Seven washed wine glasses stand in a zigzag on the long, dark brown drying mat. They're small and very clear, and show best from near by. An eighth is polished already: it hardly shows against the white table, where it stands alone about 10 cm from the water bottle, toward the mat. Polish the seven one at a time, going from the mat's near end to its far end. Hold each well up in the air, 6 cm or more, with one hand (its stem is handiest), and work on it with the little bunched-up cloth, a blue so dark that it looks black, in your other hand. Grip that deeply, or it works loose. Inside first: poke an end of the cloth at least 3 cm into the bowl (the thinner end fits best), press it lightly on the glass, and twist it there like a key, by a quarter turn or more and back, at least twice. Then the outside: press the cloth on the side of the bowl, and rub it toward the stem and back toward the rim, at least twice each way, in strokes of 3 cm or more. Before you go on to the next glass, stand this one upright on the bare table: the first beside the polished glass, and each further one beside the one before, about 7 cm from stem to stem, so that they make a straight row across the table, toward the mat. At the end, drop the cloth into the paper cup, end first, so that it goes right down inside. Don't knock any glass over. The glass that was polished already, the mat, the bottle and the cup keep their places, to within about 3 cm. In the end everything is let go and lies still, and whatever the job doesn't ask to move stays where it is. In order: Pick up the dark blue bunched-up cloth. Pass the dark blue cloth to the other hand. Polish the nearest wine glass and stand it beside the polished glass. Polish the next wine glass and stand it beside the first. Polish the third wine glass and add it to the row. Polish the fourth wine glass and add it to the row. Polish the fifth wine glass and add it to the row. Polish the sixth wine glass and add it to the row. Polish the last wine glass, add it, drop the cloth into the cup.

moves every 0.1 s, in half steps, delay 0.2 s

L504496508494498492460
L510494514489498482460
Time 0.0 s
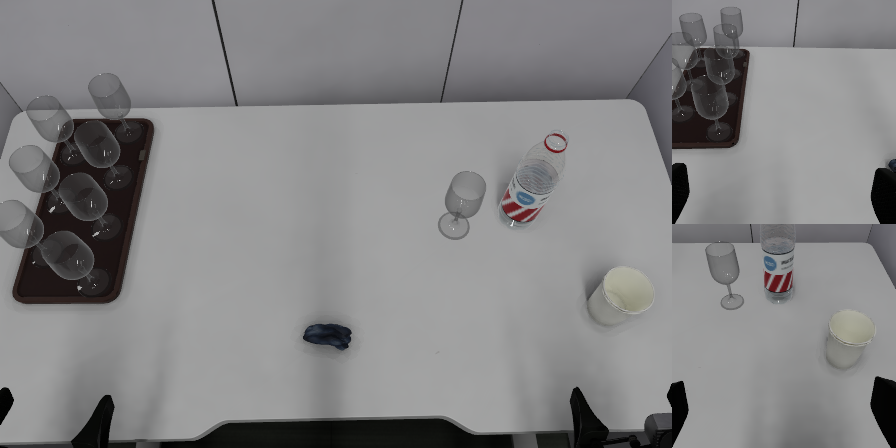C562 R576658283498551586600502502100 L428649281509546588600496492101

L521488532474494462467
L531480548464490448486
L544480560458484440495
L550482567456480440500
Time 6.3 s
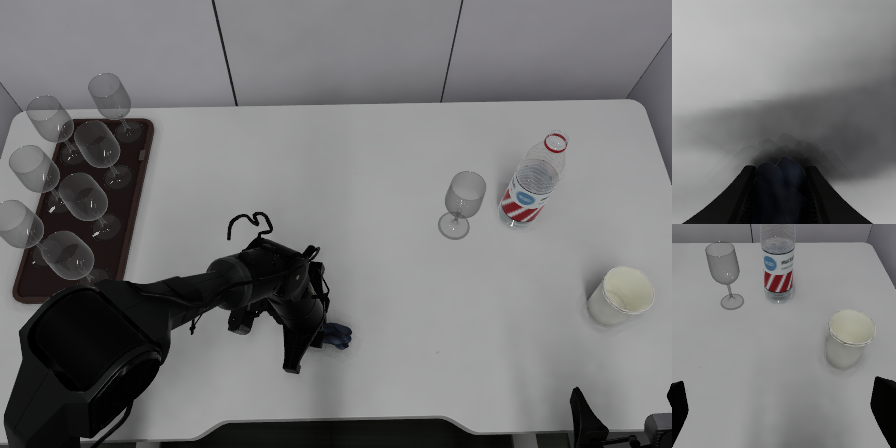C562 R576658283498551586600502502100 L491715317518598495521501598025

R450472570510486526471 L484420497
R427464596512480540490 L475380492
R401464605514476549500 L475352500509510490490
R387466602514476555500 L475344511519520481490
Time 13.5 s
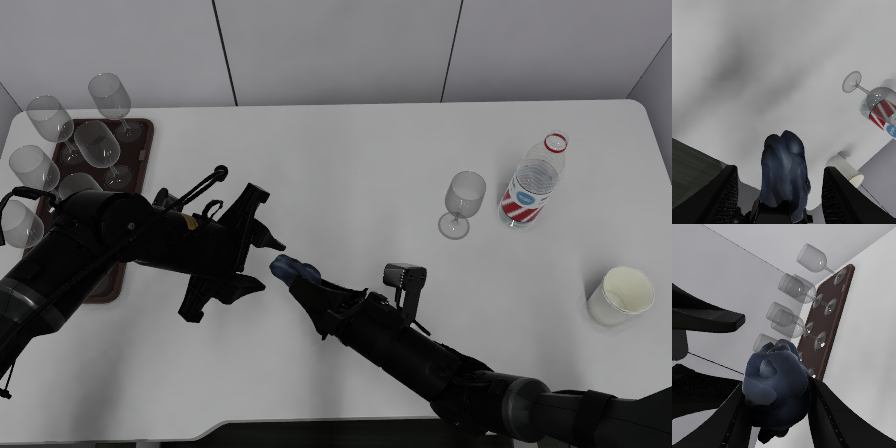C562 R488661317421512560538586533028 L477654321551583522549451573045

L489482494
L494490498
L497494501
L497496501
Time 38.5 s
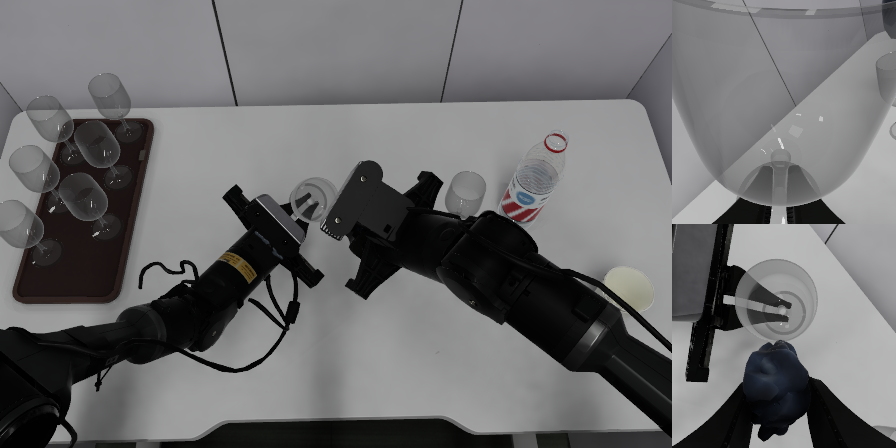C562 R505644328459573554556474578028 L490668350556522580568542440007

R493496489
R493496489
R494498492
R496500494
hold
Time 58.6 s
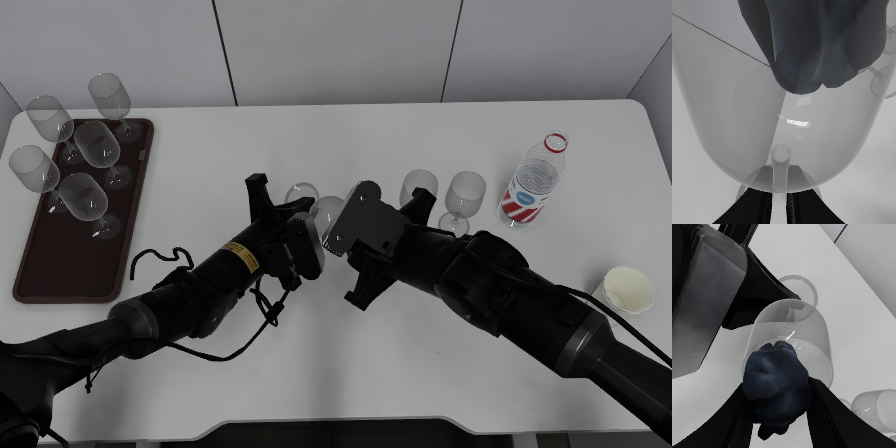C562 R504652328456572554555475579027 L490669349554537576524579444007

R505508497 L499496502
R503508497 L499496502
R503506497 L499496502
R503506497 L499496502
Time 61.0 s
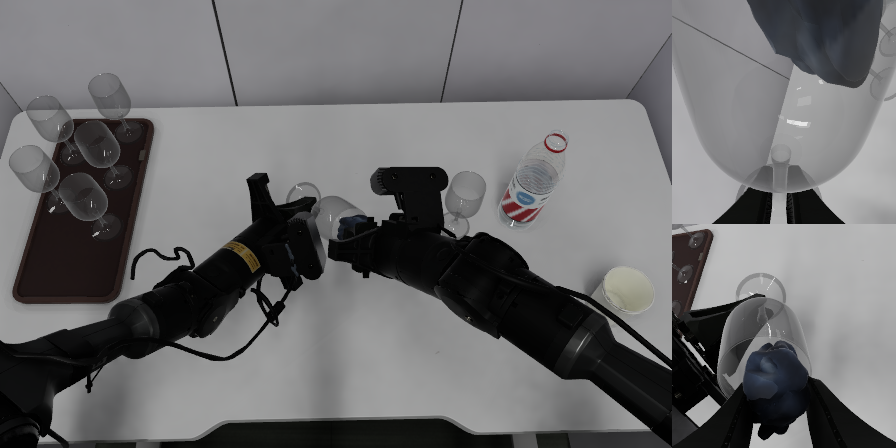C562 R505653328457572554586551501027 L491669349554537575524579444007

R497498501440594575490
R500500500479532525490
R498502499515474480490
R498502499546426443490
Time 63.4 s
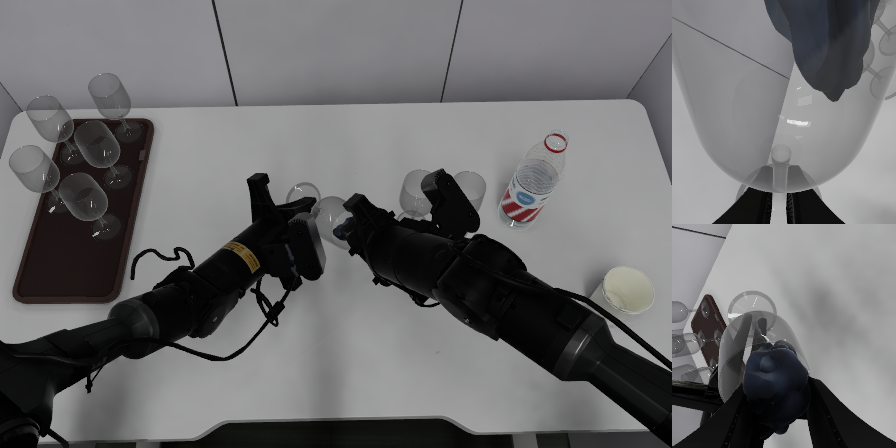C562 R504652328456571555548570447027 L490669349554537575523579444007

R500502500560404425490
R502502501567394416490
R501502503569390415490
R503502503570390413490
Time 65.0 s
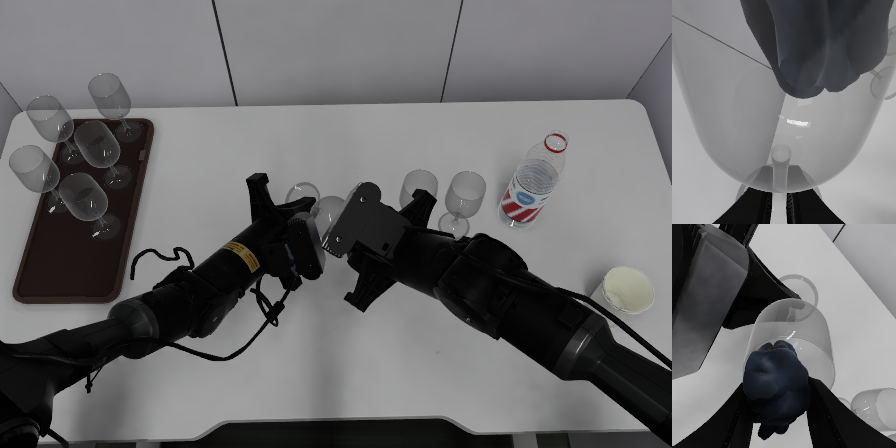C562 R504652328456572554556474579027 L490669349554537575524579444007

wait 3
R506480496
R509460490
R517444478
R521432469 L500500500499500497494
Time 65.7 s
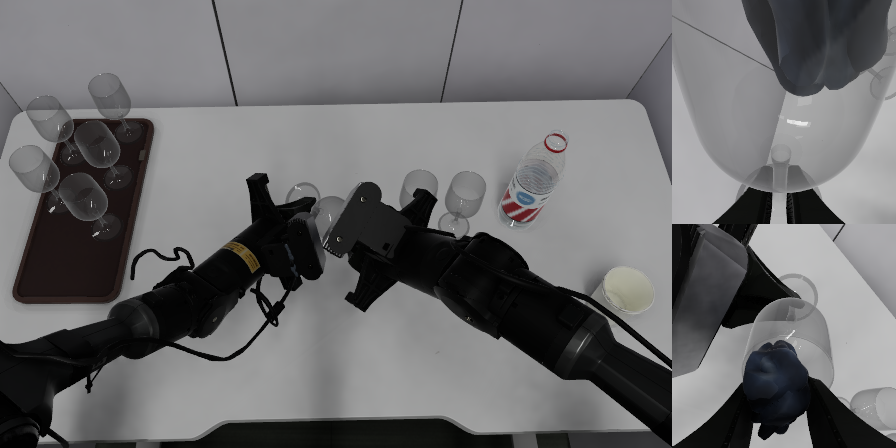C562 R505651328457573553556474579027 L490669349554537575524579444007

R517432468 L500500500497498489494
R510432470504498506490 L500500500494496479494
R499446477504498506490 L498504499491490462494
R491456482506498506490 L499512496486488447494
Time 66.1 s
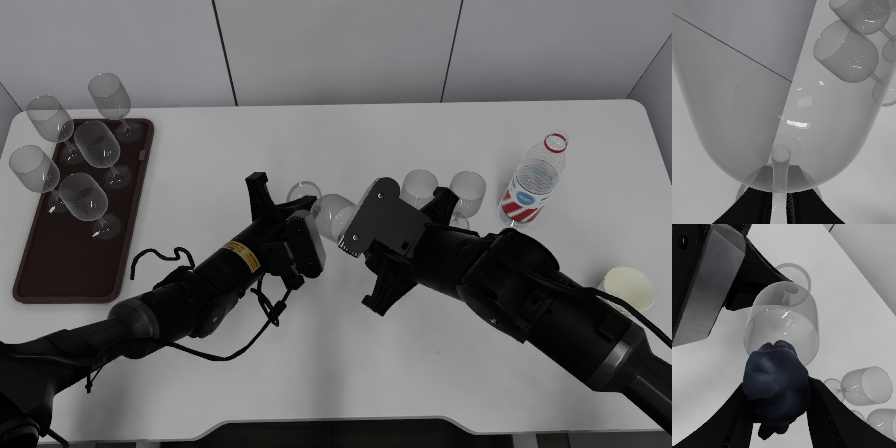C562 R510644323460575552556475579027 L491667350555534576531577444007

R478450495511498512490 L506526487482490444494
R474444502514498515490 L507538485479492443494
R470450514514500515490 L507538485481494454494
R467458523514500515490 L505536485484496463494
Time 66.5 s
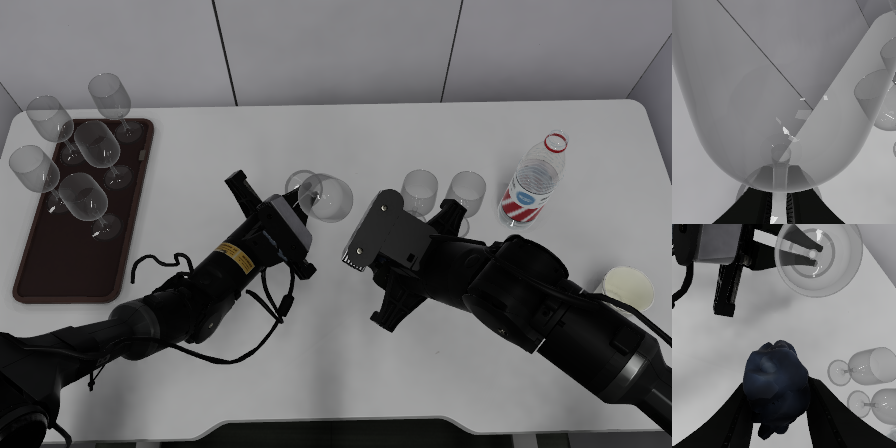C562 R511645319463579549554476581027 L490663351557517581562556445007

R463466530514500515490 L504536487488498484494
R459470535514498515490 L507538483492502499494
R454466540514498515490 L510540482493504508494
R449460542516498516490 L512542483493506510494
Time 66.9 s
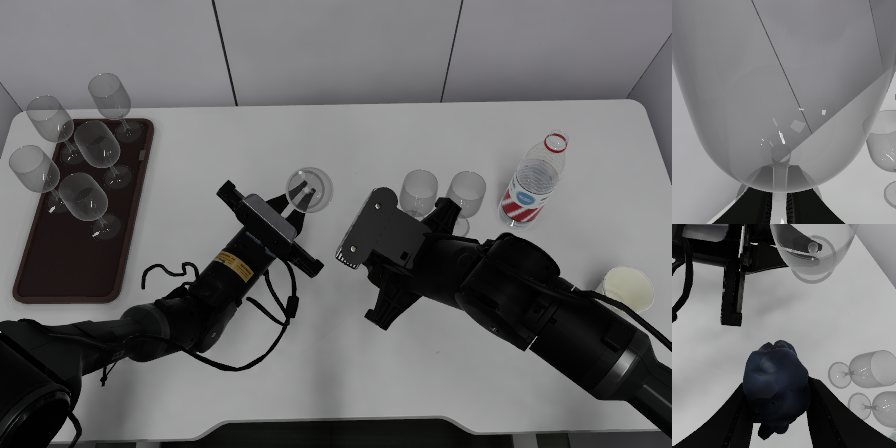C562 R509647320463579548554476580027 L489663352555508583574541447007

R457456535516498516490 L512542483492506512494
R469454526514498515490 L512542483492506512494
R475452519514498515490 L509536484494506511494
R477452518514498515490 L507526490495504509494
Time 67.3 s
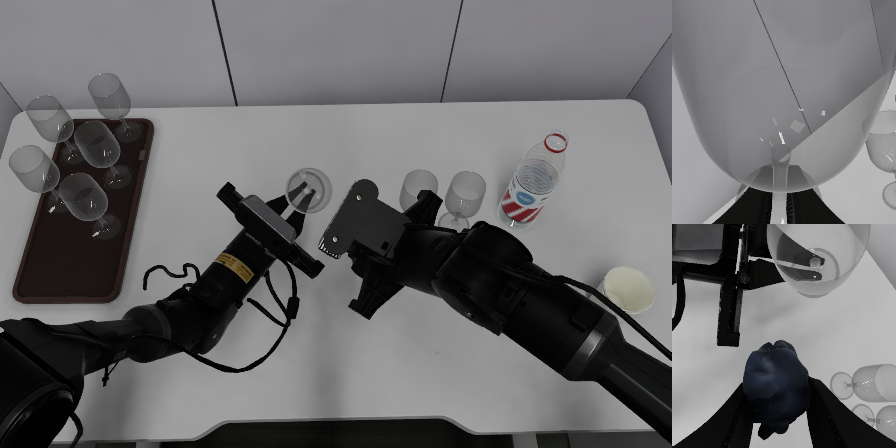C562 R506648323463579548554476581027 L489664351556509582573540446007

R477454518514500515490 L504516493498502506494
R477456518514498515490 L503506497
R481462513513498513490
R489476509508500509490
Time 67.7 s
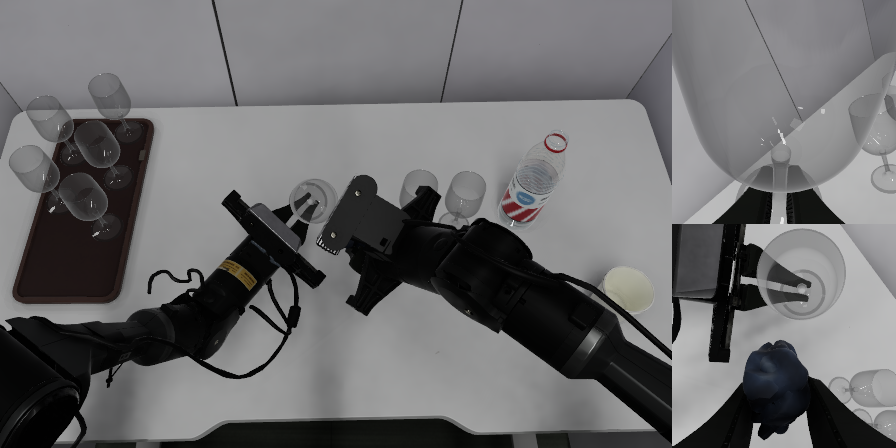C562 R504645325460577550555476580027 L490668350557513581571542444007

R494486504504500506490
R497488503
R497490503
R497490503
R497492501
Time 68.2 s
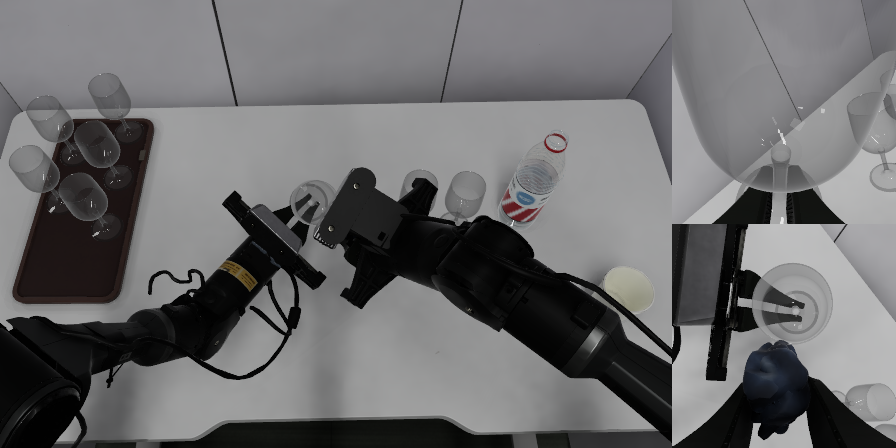C562 R503644325458575552555475580027 L490668350557513581571542444007

R497492501
R497494501
R498494499
R500494500
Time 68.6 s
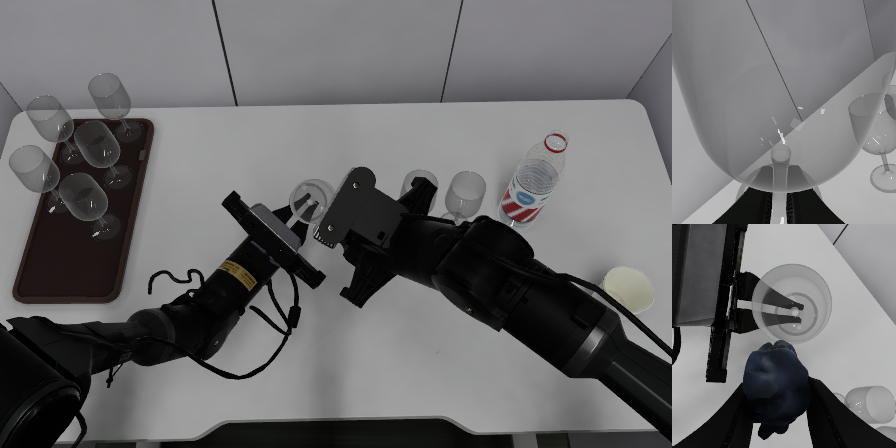C562 R503643326458574552555475580027 L490668350556513582572541444007

R500496500
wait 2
R499508504
R499520508
R499536516
R499552523 L503502497
R498562527 L506500496
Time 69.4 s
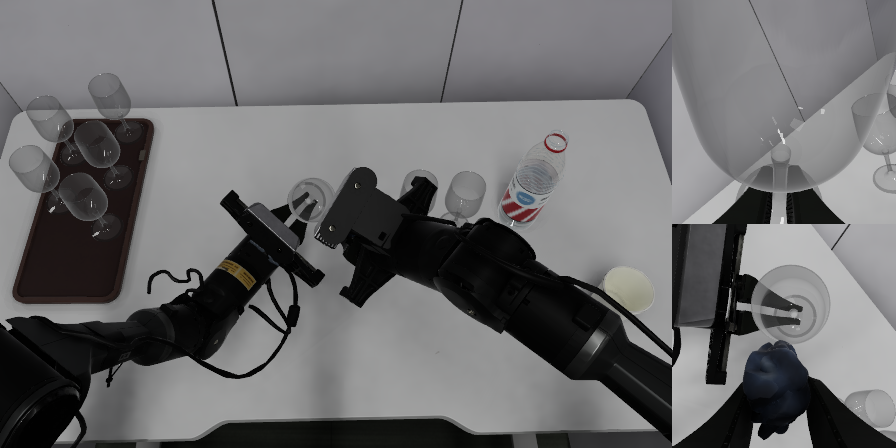C562 R503644326456572554555475579027 L489668351555512582573541445007

R495568528496500494490 L506500496
R493560523496500494490 L506500496
R493550517495500496490 L506500496
R492522506 L506500496
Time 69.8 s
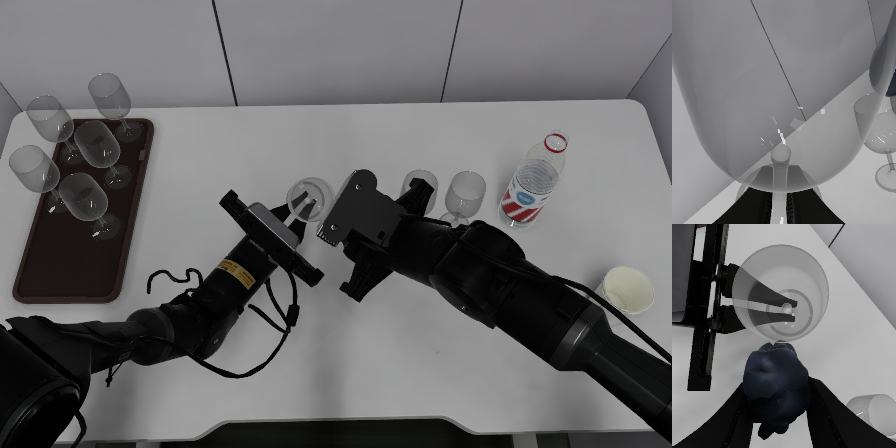C562 R503651331457572554556474579027 L489668351555513582572542445007

R492498499 L505500497
R495478488 L505500497
R499462479
R500448473
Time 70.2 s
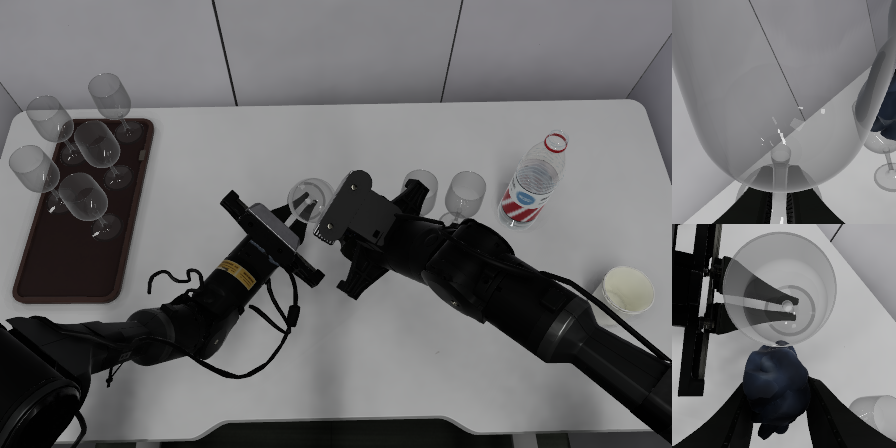C562 R503652331458574553556475579027 L490667350556512582572542445007

R500434466 L495504503
R497438470 L495504503
R497450476 L495504503
R496488492 L497504501
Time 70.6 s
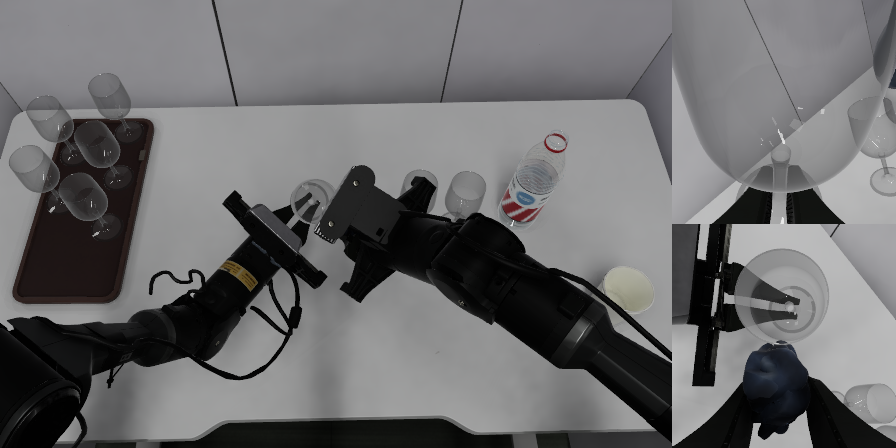C562 R504645327459575553556475579027 L490667350557512582572541444007

R496520505 L497504501
R495540515 L497504501
R493554521
R492560525 L503496499
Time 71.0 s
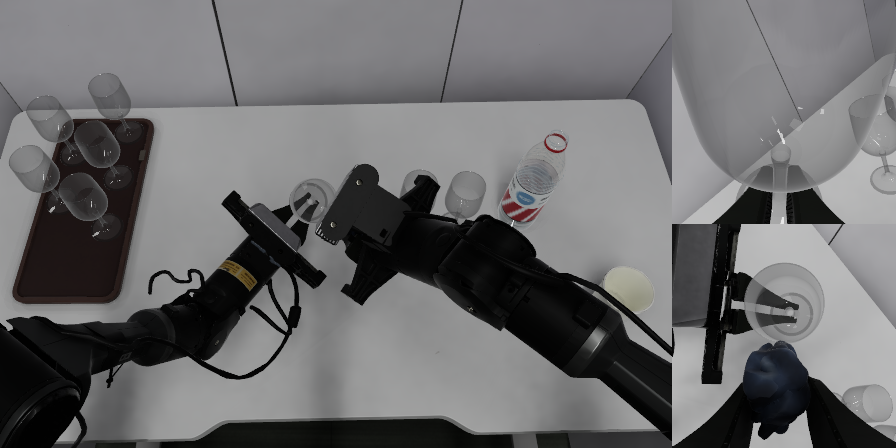C562 R503644327458573554556475579027 L490668350556514582572541444007

R491564527 L503494499
R491556522 L505494497
R490546518 L505494497
R491520508 L503494497
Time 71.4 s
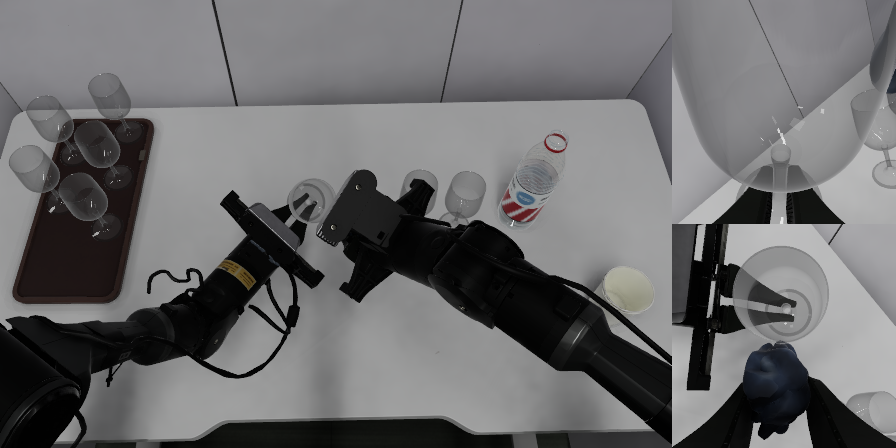C562 R503651330457572554557475578027 L489668350556514582572542444007

R489498501 L503494497
R493478489 L503496499
R498464480
R499456477
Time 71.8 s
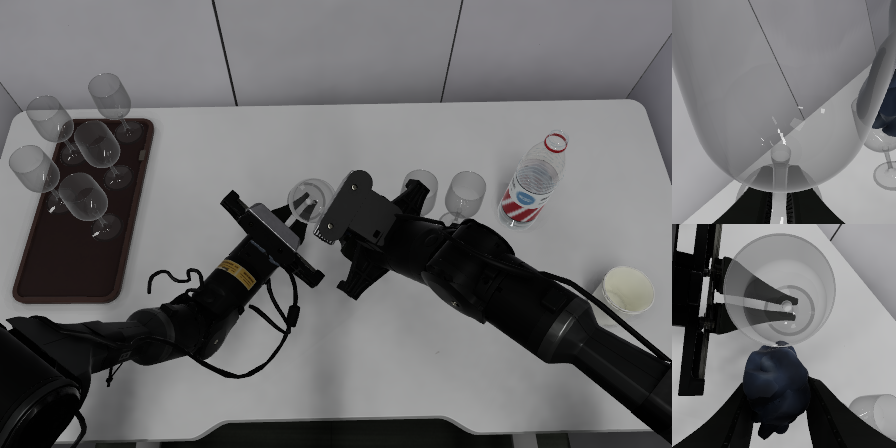C562 R503652331458573554557475578027 L490667350556512582572542445007

R499448470 L497506501
R497450472 L495508503
R495460475 L495508503
R495476484 L495508503
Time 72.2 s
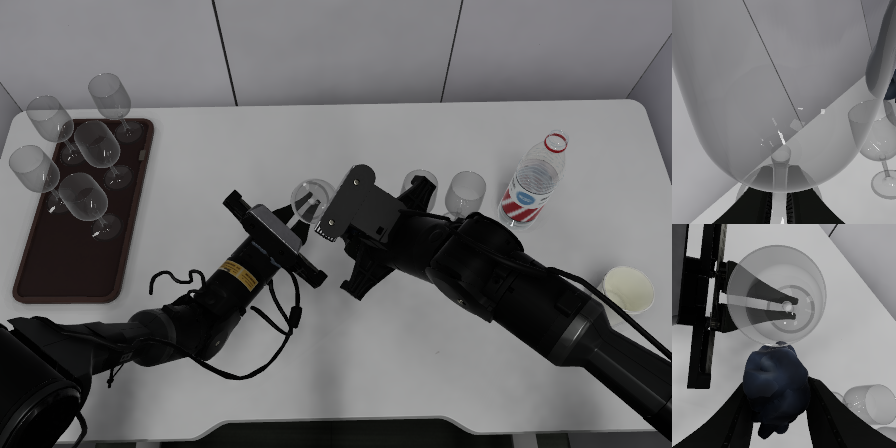C562 R504646328459574553556475579027 L491667350557511581572542444007

R495486490 L495506503
R494490494 L495504503
R494492494 L497502503
R494492494
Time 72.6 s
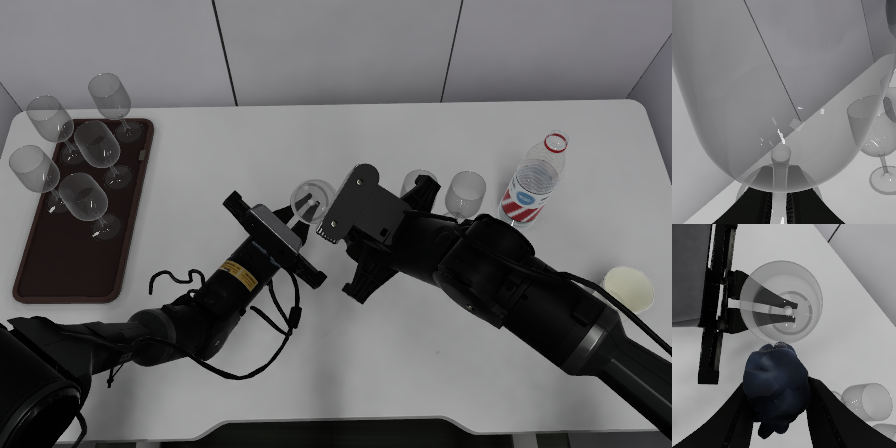C562 R504644327459574553556475579027 L490667350557512581572541444007

R494494494
R495494496
R495496496
R497498497
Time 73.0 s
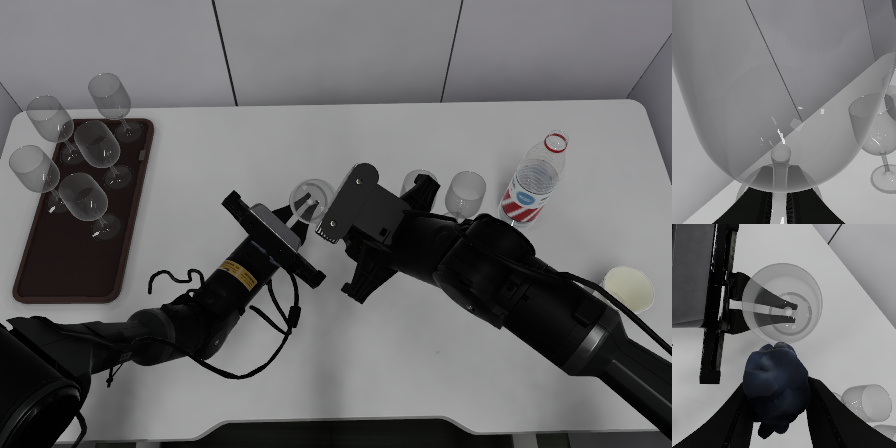C562 R504643327459574553556475579027 L490668350556513582572541444007

R496500499
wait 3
R506498489 L491494508
R514494482 L481490515498500499494
R540480467 L508530534471498493494
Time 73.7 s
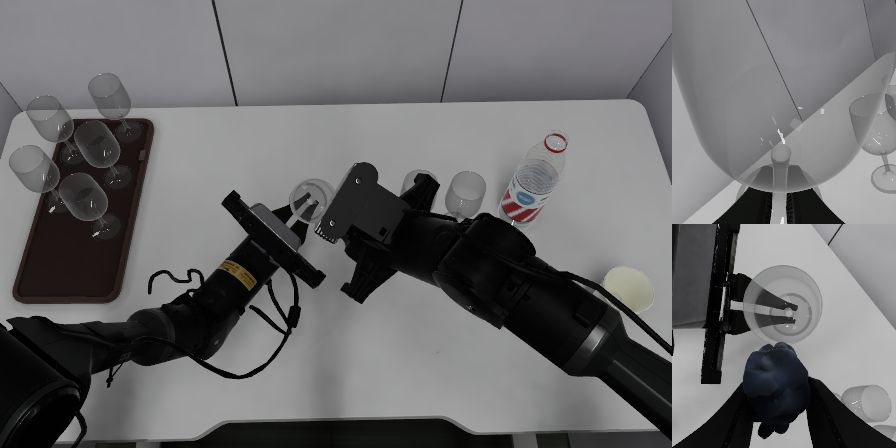C562 R504642326458574553556475579027 L490668350556513582572541444007

R567476456 L540566551445494482494
R572496460492502491490 L564588563431486473494
R565516468490502486490 L573602561426484470494
R547534484488504486490 L569602552441484475494
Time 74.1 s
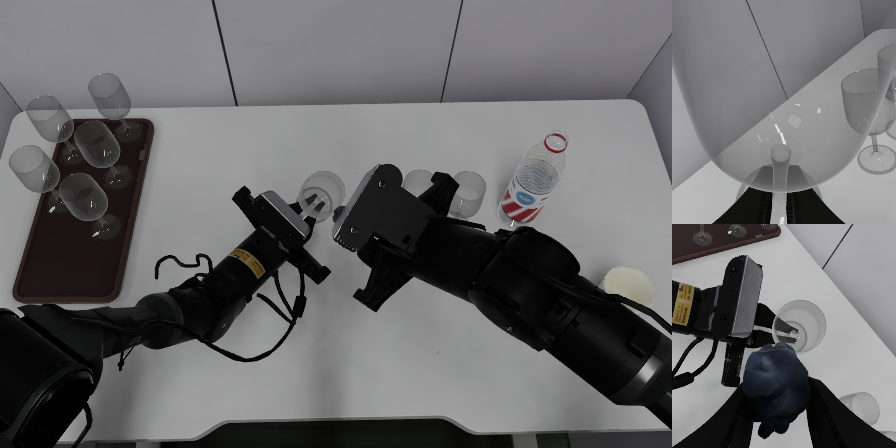C562 R507631320452567556556474579027 L495679356556531576572527436007

R536542493487504483490 L562598549457486478494
R528544497486504485490 L554584541478490483494
R526544498488504486490 L547572538490492484494
R523542499488506486490 L536546533500492487494
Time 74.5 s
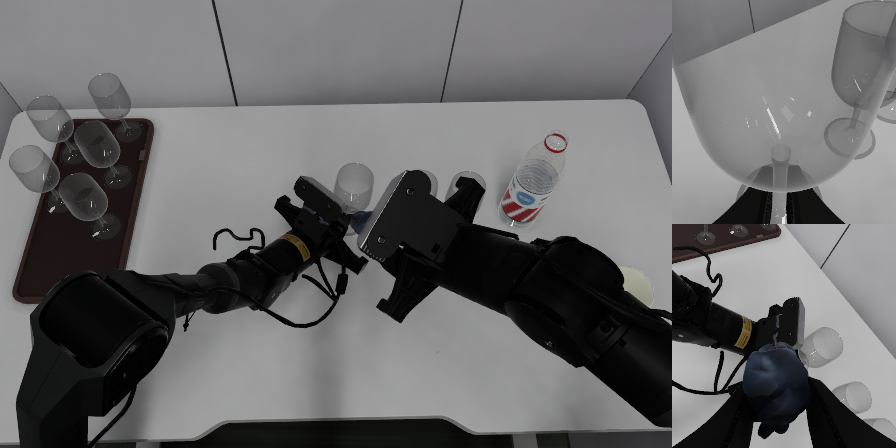C562 R510630319452568556555474579027 L506701362555549568577504436007

R523542499490506486490 L528518530504492487494
R521536500491504489490 L520496530507492485494
R514526502494502492490 L514502523502492488494
R508512502 L507504519499492489494
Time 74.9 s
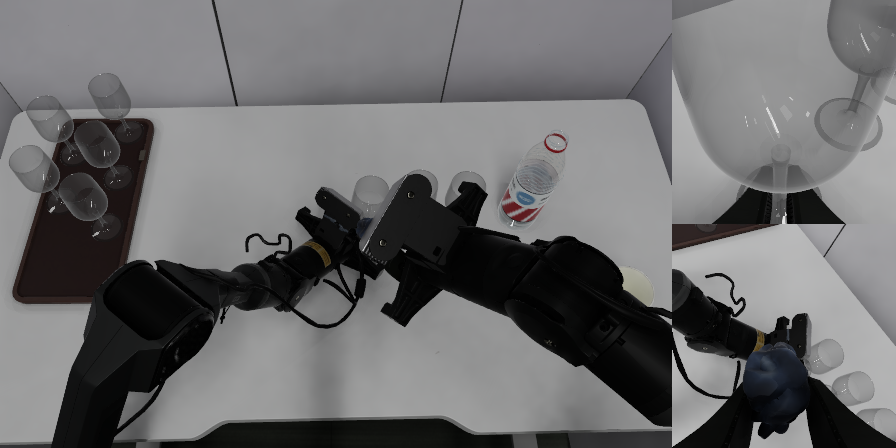C562 R513634318455571554555475579027 L512710364556548567576502435007

R500506500 L501506515499492491494
R498504499 L496504511498492493494
L493504508496492494494
L491504508496492494494
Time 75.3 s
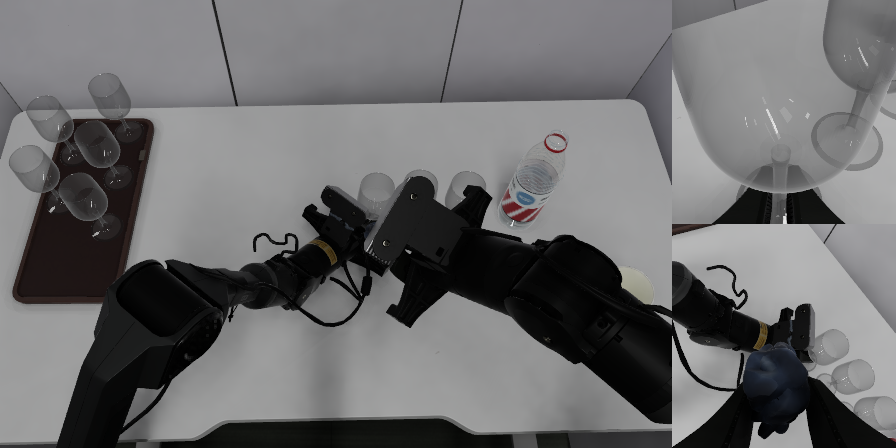C562 R514635318457573553556475579027 L514710366557546569577502436007

L491506508496492494494
L491504508496492494494
L494504506495494496494
L494504504497496497494
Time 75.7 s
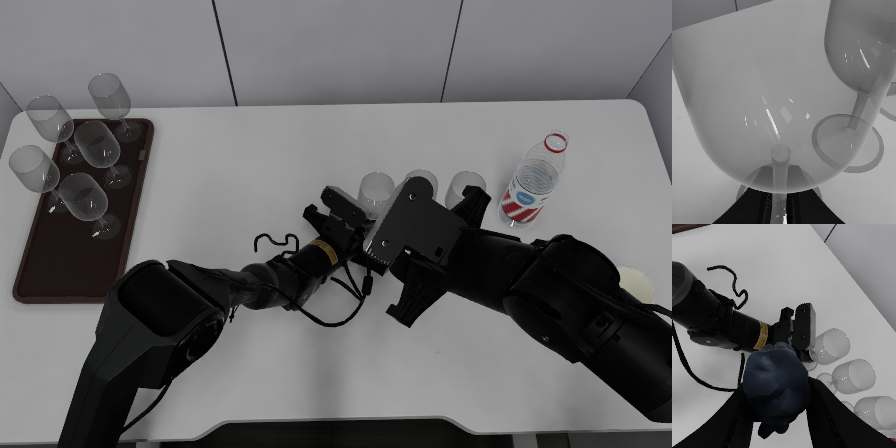C562 R514635318457573553555475579027 L514710366556545569577501436007

L494504504
L495504503
L496502501
hold
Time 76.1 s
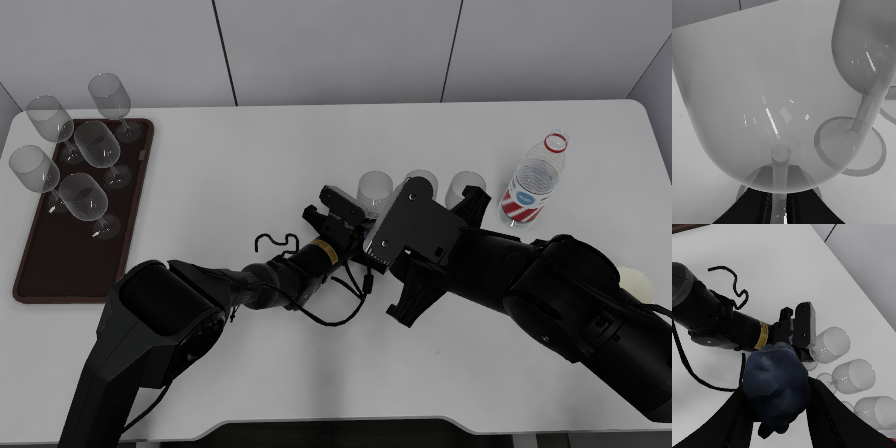C562 R514635318457573553555475579027 L513710366556545569578499438007

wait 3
L498502499499500502530
L498502499499500502530
L499500502500500500520
L503484505
L504480506
